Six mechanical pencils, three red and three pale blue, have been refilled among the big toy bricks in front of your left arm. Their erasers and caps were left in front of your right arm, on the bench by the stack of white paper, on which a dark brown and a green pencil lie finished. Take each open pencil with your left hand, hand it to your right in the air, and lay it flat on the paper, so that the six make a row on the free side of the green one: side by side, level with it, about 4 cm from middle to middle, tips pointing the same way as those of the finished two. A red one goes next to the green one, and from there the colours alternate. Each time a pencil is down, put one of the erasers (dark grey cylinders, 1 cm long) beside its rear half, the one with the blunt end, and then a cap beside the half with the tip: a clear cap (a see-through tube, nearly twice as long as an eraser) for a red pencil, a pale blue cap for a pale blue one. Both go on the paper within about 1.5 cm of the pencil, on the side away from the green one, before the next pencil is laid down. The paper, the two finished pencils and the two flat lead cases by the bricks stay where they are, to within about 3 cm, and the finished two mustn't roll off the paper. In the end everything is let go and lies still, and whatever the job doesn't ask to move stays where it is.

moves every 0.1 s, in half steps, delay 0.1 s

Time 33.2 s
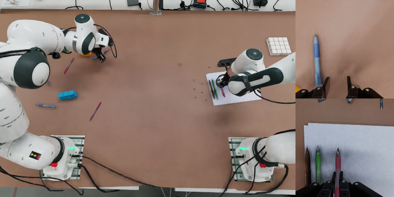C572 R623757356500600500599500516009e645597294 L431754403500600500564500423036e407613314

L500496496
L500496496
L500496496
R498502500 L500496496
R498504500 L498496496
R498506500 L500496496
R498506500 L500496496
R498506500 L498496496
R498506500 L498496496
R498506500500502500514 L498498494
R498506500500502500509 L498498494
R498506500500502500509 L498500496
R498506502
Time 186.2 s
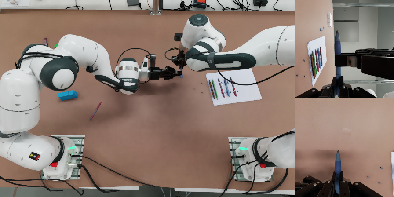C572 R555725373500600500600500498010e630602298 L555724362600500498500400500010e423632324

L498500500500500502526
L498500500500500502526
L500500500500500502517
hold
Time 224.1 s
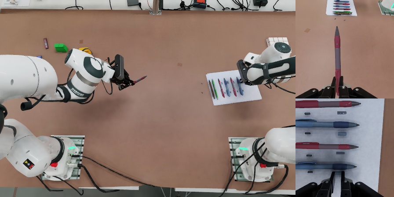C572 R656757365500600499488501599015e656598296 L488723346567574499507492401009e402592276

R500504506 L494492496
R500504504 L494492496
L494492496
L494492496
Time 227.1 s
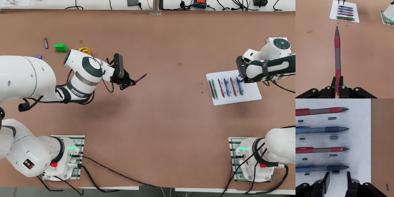C572 R652752368501600500496500600038e654597293 L491720346572570499516482403009e401592276

R404438491500546502500 L576522541460468472491
R404446491500548502500 L576522545460468472491
R406450491498548502500 L574522545458470472491
R408450493498548504500 L574520547458470472491
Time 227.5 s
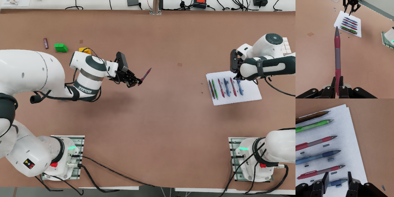C572 R639744368501600501519499598040e649594287 L499721348580560498527461412009e406595282

R408450495498548504500 L574520547458470472491
R408448495498548504500 L574520547458472472491
R408448495498548504500 L576520545456474472491
R406448495498548504500 L576520543456474472491
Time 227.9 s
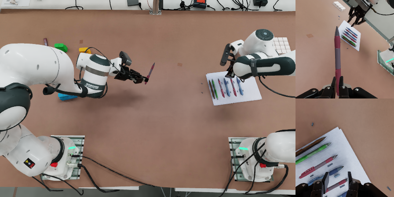C572 R625739369501600501542499591040e646593284 L508721351587550497532440426009e411598289

R406448495498548504500 L576520543454474472491
R406450495498548504500 L576520543454476470491
R406450493496548504500 L576518541454478470491
R406450493496548504500 L574518543454478470491
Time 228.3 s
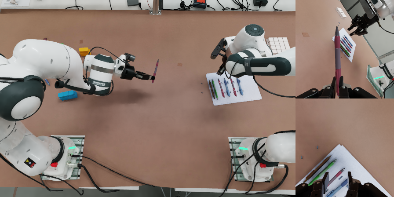C572 R612733370501600501562498578040e644593282 L517721354592538496530422446009e415603296

R406450493496548504500 L574520543454480472491
R404452495496548504500 L574520541452480472491
R404454495496548504500 L574518539452482472491
R404456497496548504500 L574518539452484470491
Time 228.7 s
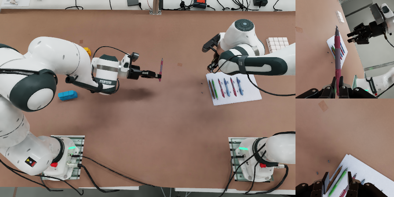C572 R598726371501600502580498561040e641593282 L527721356596526495523408469009e419609303

R404458497496548504500 L574518537452484470491
R402462499496546504500 L574518539452486470491
R400466501494546504500 L582520539464488470491
R400470503494546504500 L590518539478490468491
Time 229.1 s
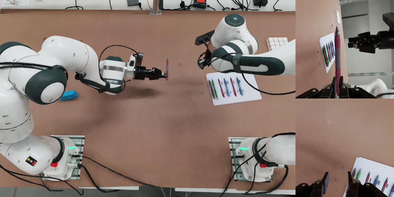C572 R585719371501600503592498539040e639593281 L536721357599513494513401493009e423616309

R398478505494546502500 L588520537488490474491
R400484507494544502500 L582520533494490482491
R426492507494530500500 L558520530496490490491
R434498505494526500500 L544518528498492492491
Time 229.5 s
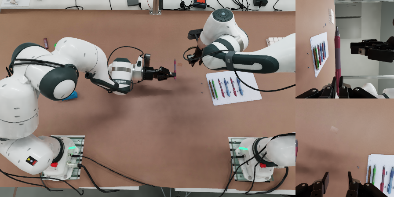C572 R571714371500600502599500516040e637594284 L547721359600503494503400500009e427624314

R442502506494524500500 L534518526500492496491
R442502506496524500500 L530520524500490498491
R452502504496518500500 L526522522498490498491
R456504502496510500500 L524524520498490498491
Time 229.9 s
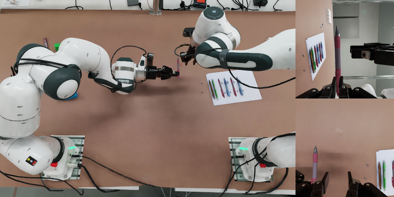C572 R564714372500600502600500502040e635596288 L551720360600501494501400499009e429626315

R464504500496506500500 L522526518498490498491
R468504500 L522528520498490500491
R470504500 L520528520498490500491
R474504500 L520526520498492500491
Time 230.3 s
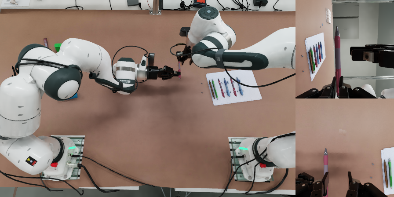C572 R559714372499600502600501498040e633597290 L552720360600501494501400500009e429626315

R474502500 L516526520500492498491
R472502500 L514526520500492498491
R472502498 L512528520500490498491
R478504498 L512528518500492498491
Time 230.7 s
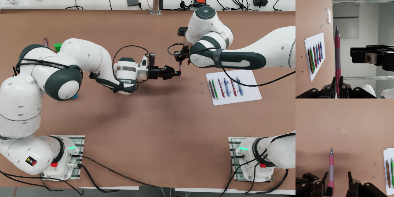C572 R557714372499600502600501498040e632598291 L553720360600501495501400500009e430627316

R482504498 L512526516500492500491
R488504498 L510518510
R490502498 L506508506
R490502498
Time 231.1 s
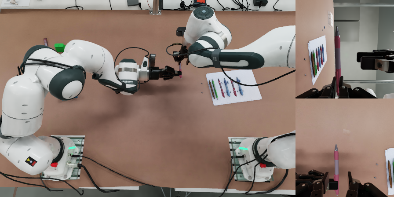C572 R555714372499600502600501498040e632599292 L555724362600500498500400501009e431629317

R492502498 L498494502
R492502498 L496494500
R494502500 L496494500
L496496498
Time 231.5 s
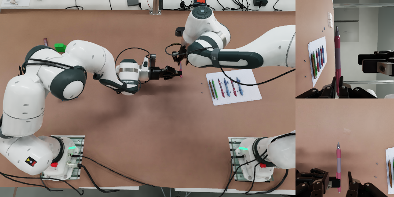C572 R554714372500600501600500498040e631599293 L555724362600500498500400500009e431630317

L496496498
L496496498
L496496498
L496496498
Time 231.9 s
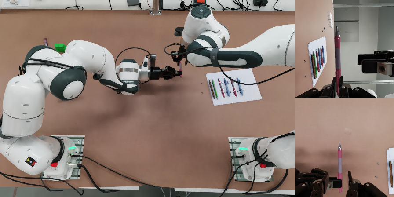C572 R554715372500600500600500498040e631599294 L555724363600500498500400500009e431630317

L496494498
L496496498
L496496498
L496498496
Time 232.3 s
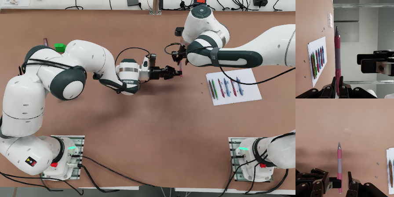C572 R554714372500600500600500498040e631599294 L555724363600500499500400500009e431630317

L494500496
L496500496
L496500498
R504514500
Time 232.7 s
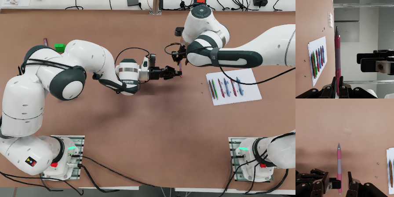C572 R554714372500600500600500498040e631599294 L555724362600501498501400500009e431629316

R504528502500502500500
R504530500
R502538502
R500538504
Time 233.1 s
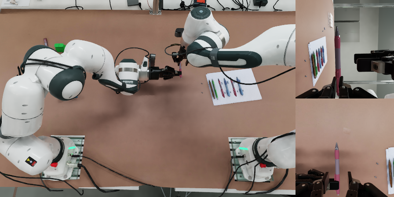C572 R555716372501600499600499498040e631600294 L554724362600501499501400500009e431629316

R498532506
R498530506
R498528506
R500522506
